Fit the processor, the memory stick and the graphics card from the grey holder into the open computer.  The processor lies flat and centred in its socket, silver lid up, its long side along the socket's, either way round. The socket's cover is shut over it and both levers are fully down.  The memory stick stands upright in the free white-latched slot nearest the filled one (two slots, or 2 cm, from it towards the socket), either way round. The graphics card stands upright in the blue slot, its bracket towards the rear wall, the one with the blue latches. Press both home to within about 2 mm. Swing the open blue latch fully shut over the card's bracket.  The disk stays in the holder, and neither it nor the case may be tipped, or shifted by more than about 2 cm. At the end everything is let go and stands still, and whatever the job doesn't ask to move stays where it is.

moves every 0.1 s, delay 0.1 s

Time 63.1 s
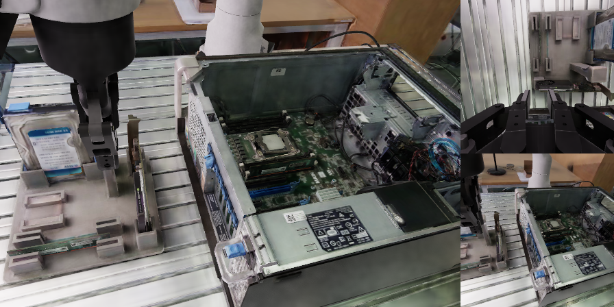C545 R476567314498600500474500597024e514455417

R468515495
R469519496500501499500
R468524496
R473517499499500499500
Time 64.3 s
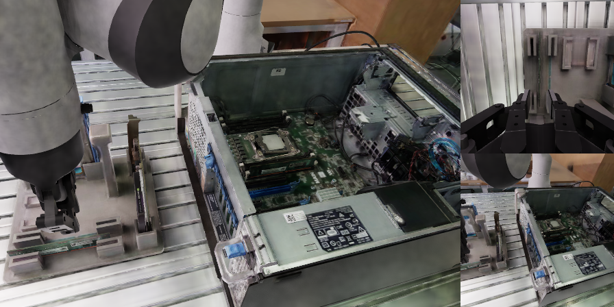C545 R461596310498600502472498596024e511469397

R493503500498502498500
R493500500498502498500
R494499501498502498500
R495498500498502498500
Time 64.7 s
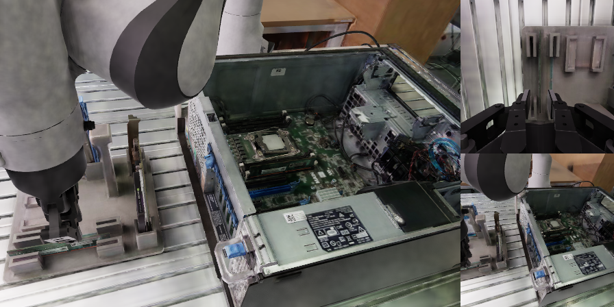C545 R461601310498600502472498596024e510472395

R494497500498502498500
R494497500498502498500
R494495500498502498500
R494492500498502498500
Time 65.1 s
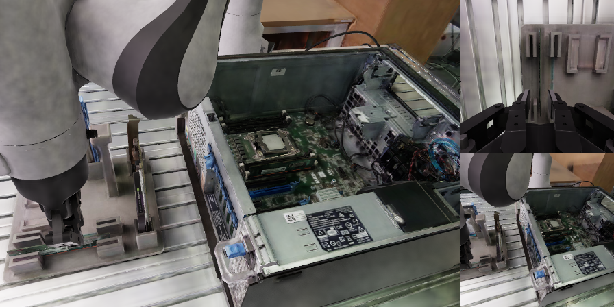C545 R461604310498600502472498596024e510473393

R494490500498501498500
R495488500498501498500
R495487500498502497500
R495488500499502498500
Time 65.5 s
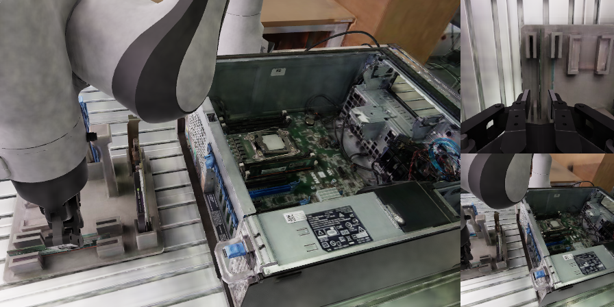C545 R461604310498600501472498596024e510473393

R498489502
R502491503
R506493504
R506495504
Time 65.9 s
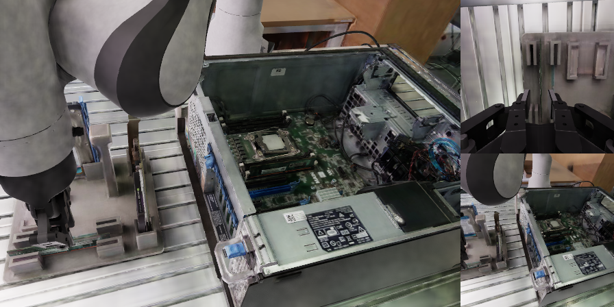C545 R459602309499600500474500596024e509473394

R504498504
R501500505
R500502505
R500502504
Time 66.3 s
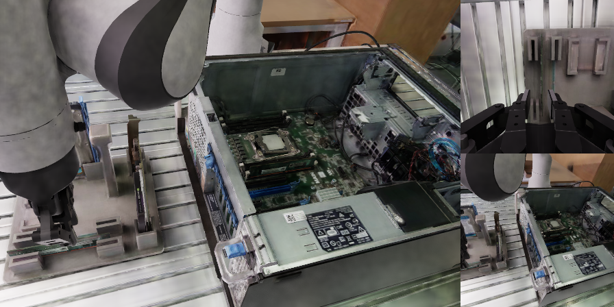C545 R460601310500600500473500596024e509472394

R499501503
hold
hold
hold
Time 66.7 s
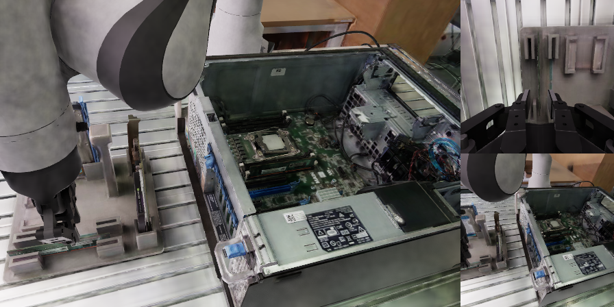C545 R460602311500600501474499596024e509472394

hold
hold
hold
hold
R493506498
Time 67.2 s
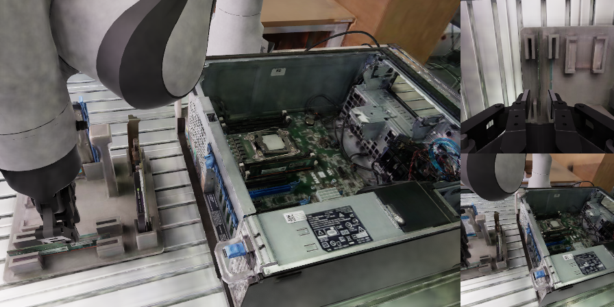C545 R460601311500600501474499596024e509472395

R489509497500499500500
R487511497
R486515496500498500500
R487518494
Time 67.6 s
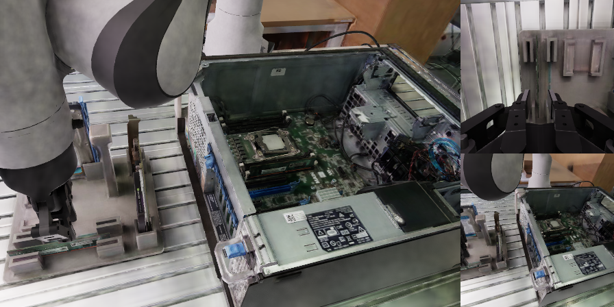C545 R458602311500600500473500596024e508472395

R489520492
R492519490
R495519489
R496519488
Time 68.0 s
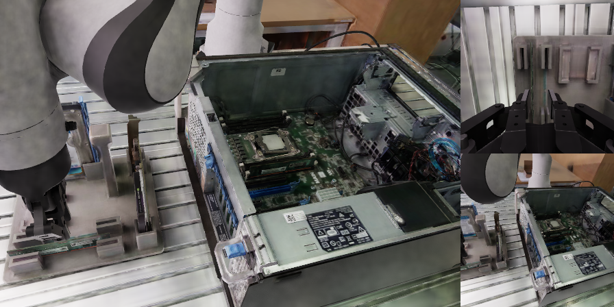C545 R456604312499600501472499596024e507473394

R497517487
R497516487
R497516487
R497514487
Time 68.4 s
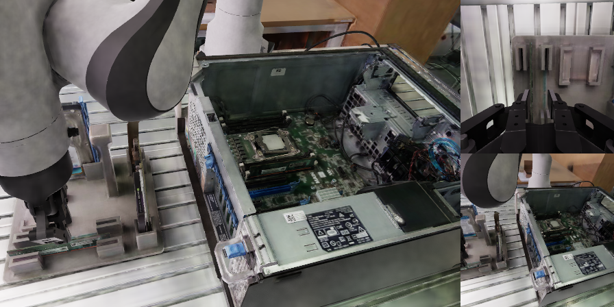C545 R456606312499600501472498596024e507474393

R497513487
R497512487
R497511487
R497510489
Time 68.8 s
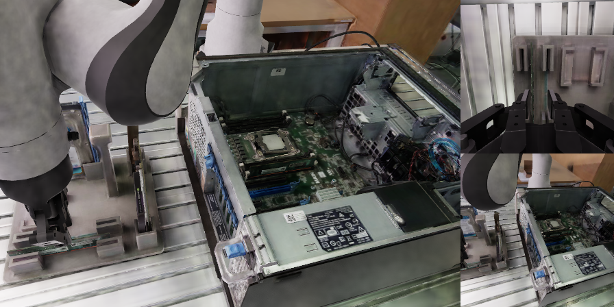C545 R456607312499600501472498596024e507475392

R497507492
R499503495
R500500498
R502497500
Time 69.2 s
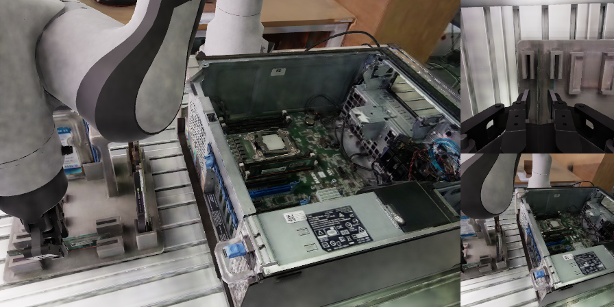C545 R455610309500600501472499596024e506478390

R502496502
R502496502
R502497503
R502497503
R502497503
R502497503
R502497503
R502497503
R502497503
R502498503
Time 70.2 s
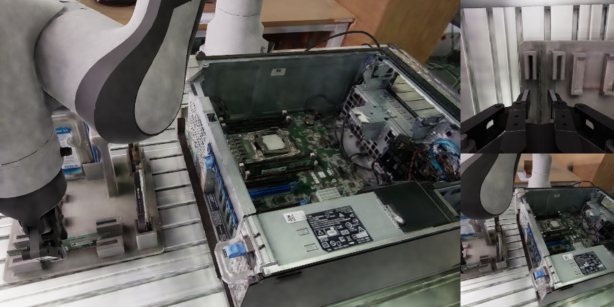C545 R455610309500600500472500596024e506478390

R501498503
R501500503
R501500502
hold
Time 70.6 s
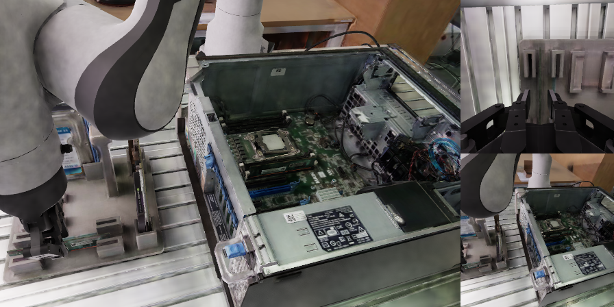C545 R455609309500600500472500596024e506478390

hold
hold
R500500499500499501476
R500500499500499501476
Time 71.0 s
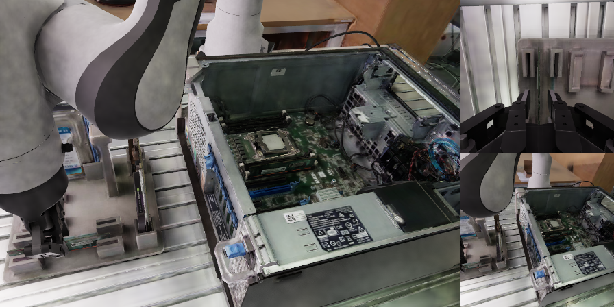C545 R455609309500600501472500596023e506477390

R500500499500500501477
R499500500500500501491
hold
hold
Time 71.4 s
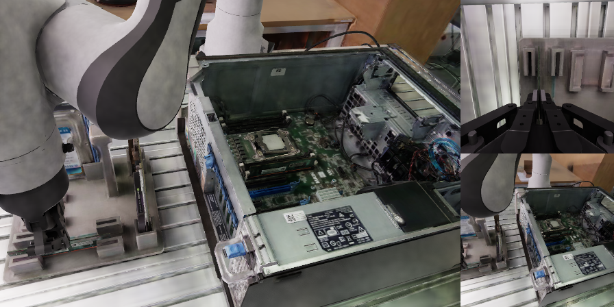C545 R456609309500600501472500596002e506477390

hold
hold
hold
hold
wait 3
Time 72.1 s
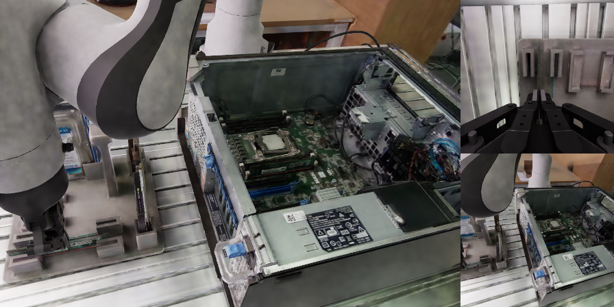C545 R455609309500600501472499596002e506477390

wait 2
R500494500
R500487500
R500463500
R501441500
R503424502
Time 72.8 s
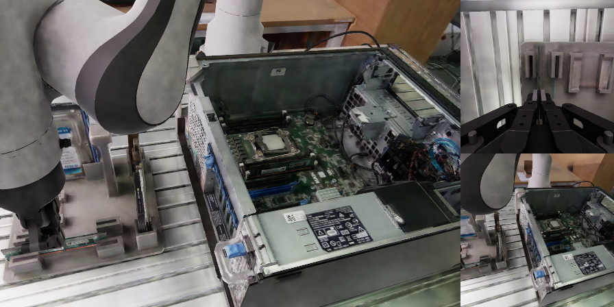C545 R454605308499600500471500596002e507475392

R504415504
R511414507
R516418510
R528427514
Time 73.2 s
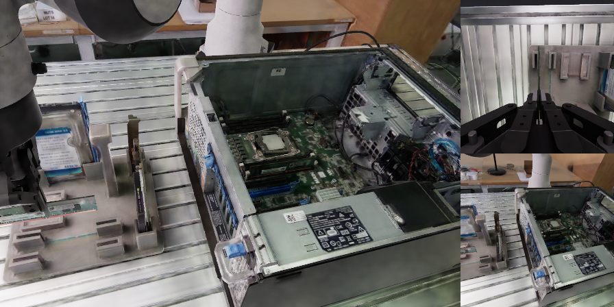C545 R455581308499600499471501596002e509466401

R539434518
R550444524
R558451530
R555466533
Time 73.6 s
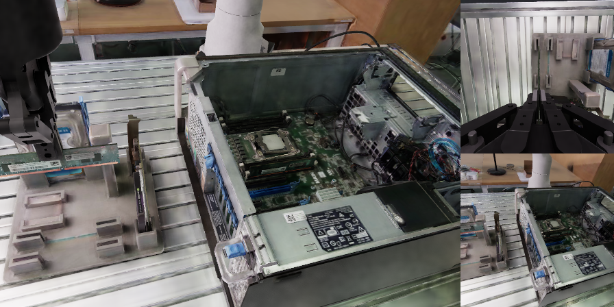C545 R466561311499600499471501596002e512457414

R550477535
R544486536
R530492529
R529494527
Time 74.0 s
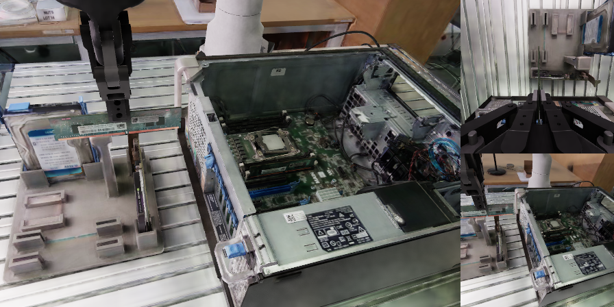C545 R482554319500600500471500596002e514451427

R530495526
R535495528
R529495522
R531494523
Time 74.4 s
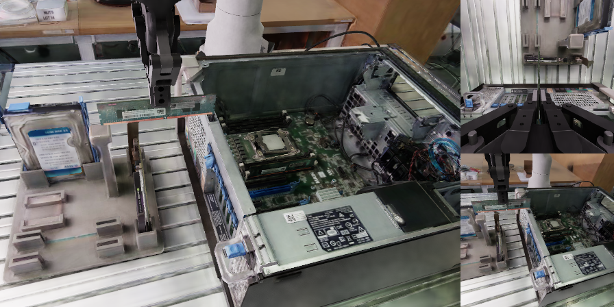C545 R491555326501600502471498596002e513448435

R531493524
R534493526
R527493521
R529493521
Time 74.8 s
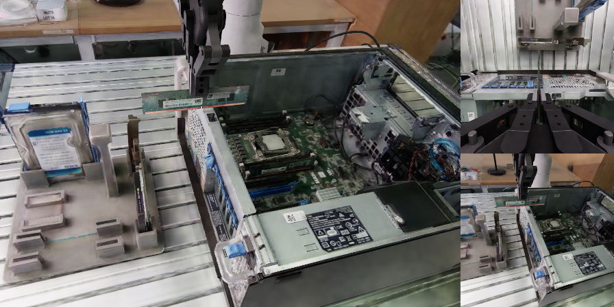C545 R501555333501600502471498596002e512447443

R530493522
R534493525
R527493520
R528493521498501502498
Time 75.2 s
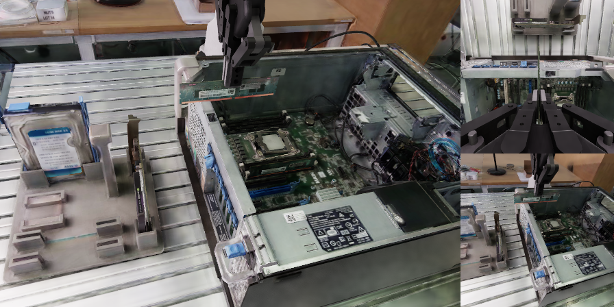C545 R512555340501600502471498596002e511446450

R528493522497501502498
R532494524498501502498
R525494519498501502498
R526501519497501502498
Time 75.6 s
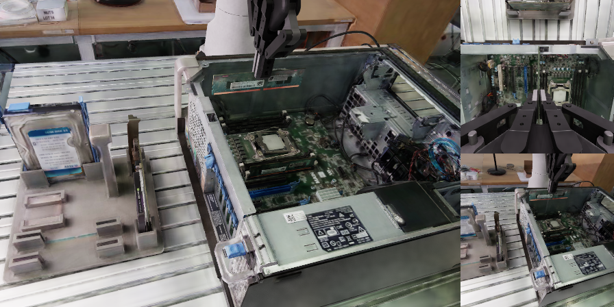C545 R522555347501600503470498595002e511446456

R526507518497502502498
R529514519498502502498
R522511515
R520517511
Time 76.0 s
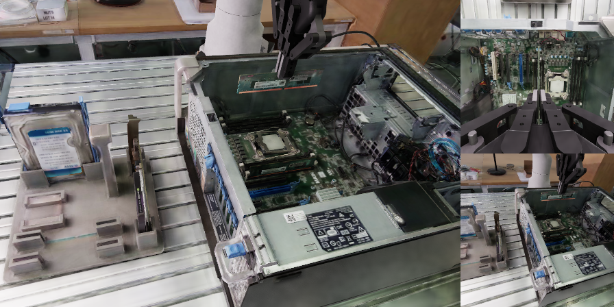C545 R529558352501600502470498595002e511447459

R517523508
R518531507
R515526504
R512532501
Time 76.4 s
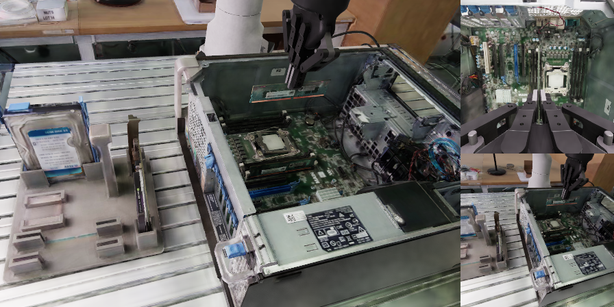C545 R536566358500600501470499595002e511447459

R509538496
R508545494
R507539493
R506540493
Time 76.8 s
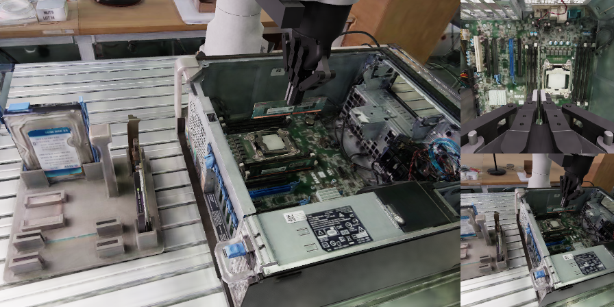C545 R538576360500600499469501595002e513446454

R506537491
R506535491
R505532491
R505525492
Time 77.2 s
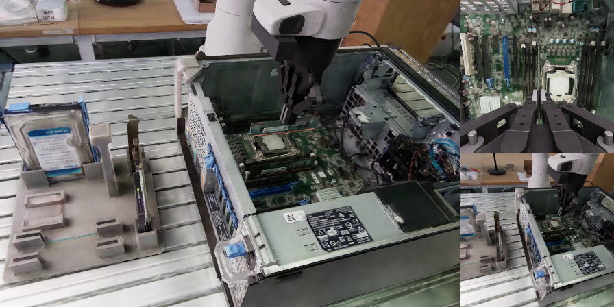C545 R538586360499600500470500595002e517447445

R504521492
R505517492
R505515491
R505515492
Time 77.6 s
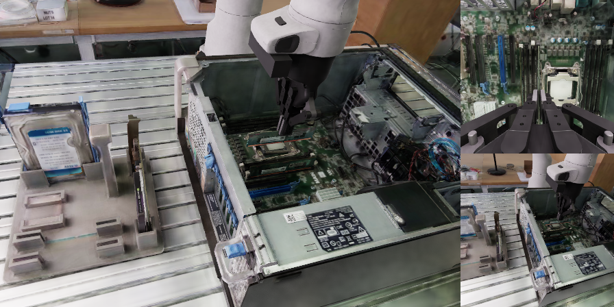C545 R538592360499600500471500596002e519447440

R504515492
R504515492
R504515492
R504513492
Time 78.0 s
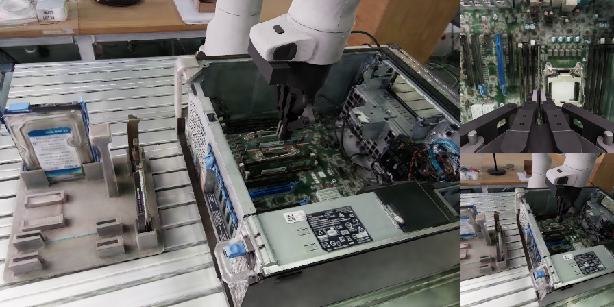C545 R538594360499600500471500596002e521448437

R504511492
R504508492
R504506492
R504505492
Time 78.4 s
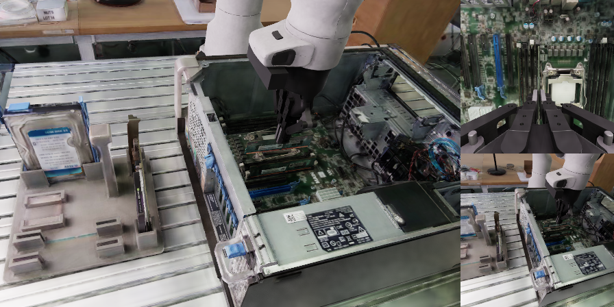C545 R538596360499600500472499596002e521448435

R505505491
R504505492
R502504492
R500503493
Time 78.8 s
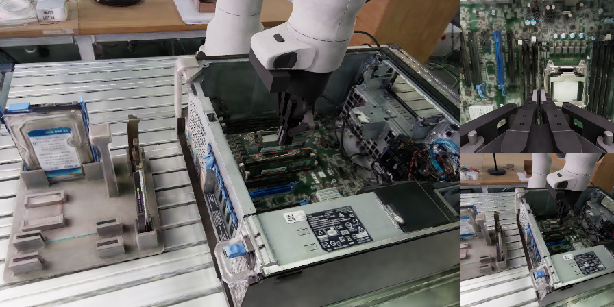C545 R539597359500600500472500596002e522449434

R499501495
R498499498
R498498500
R498498502
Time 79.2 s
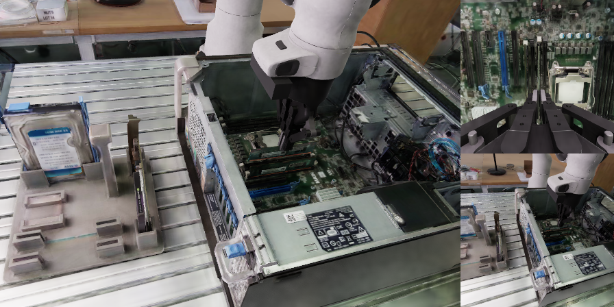C545 R540598357499600501472499596002e523449431

R498498502
R499498502
R499498502
R500498502
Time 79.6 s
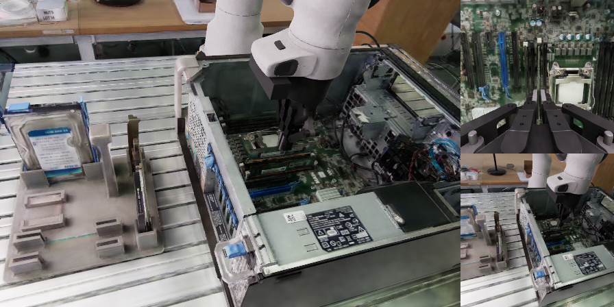C545 R539598357499600501472499596002e523449431

R500498502
R500498502
R500498502
R500498502
R500498502
R500498502
R500498502
R500498502
R500498502
R499499502
R498502501
R498504500
R498506499
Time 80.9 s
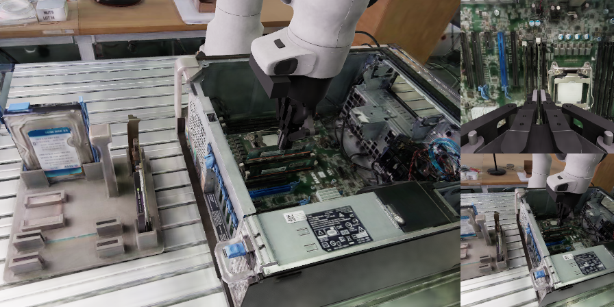C545 R539598358499600501472499596002e523449432

R498507499
R499508498
R499508497
R500509496
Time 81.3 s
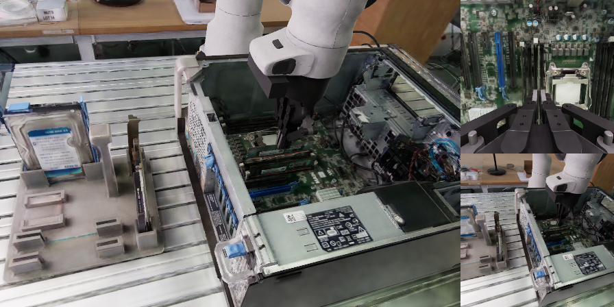C545 R539598358499600501472499596002e523449432

R500509496
R500508496
R500508496
R500508495
R500508495
R500508496
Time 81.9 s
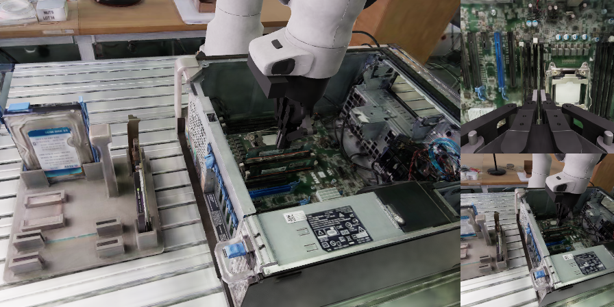C545 R539598358500600501472499596002e523449432

R500508497
R500507497
R500504497
R501501497
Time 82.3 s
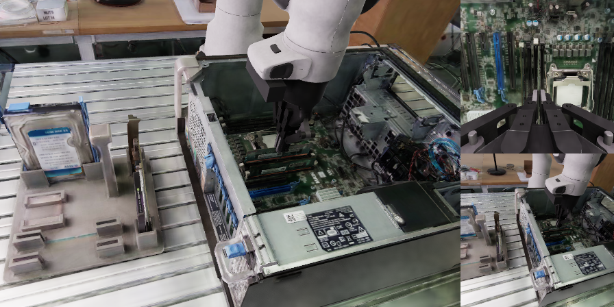C545 R538600358500600500472499596002e524450430

R501499496
R501498497
R501499498
hold
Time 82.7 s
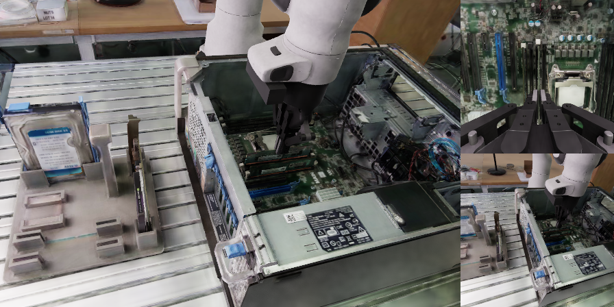C545 R539601357499600500472500596002e524450429

hold
hold
hold
hold
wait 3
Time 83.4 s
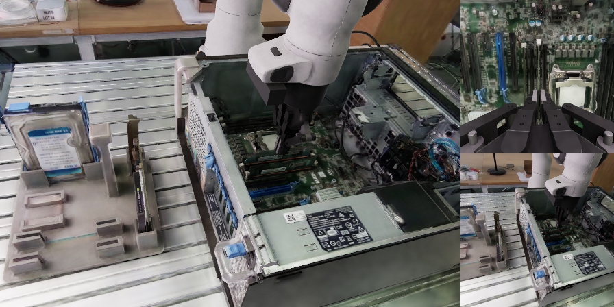C545 R539601357499600500472499596002e524450429

R500499501
R500499502
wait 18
R500499500
R500500500
R500501499
R500502499
R500502499
R500503499
R500503499
R500503499
R500503498
R500503498
R500503497
R501504497
R501504497
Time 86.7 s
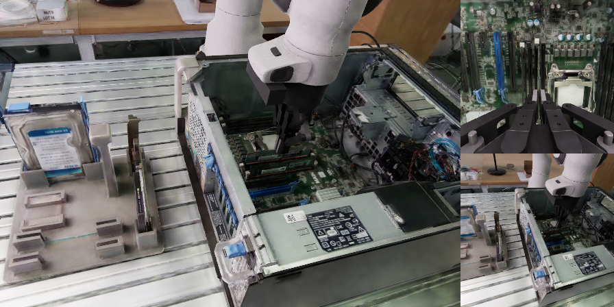C545 R539601358499600501472499596002e524450429

R501504497
R501504497
R500505496
R500505496
R500505496
R500505496
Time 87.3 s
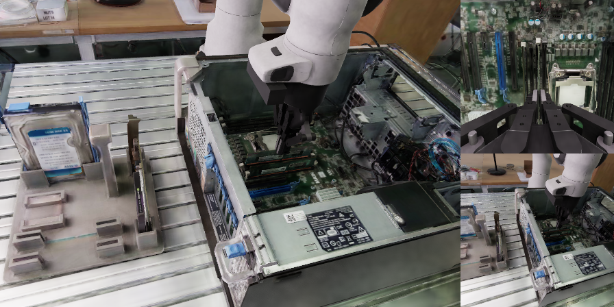C545 R539601357500600500472500596002e524450429

R500505497
R500505497
R500505497
R500505497
R500504497
R500503497
R500503497
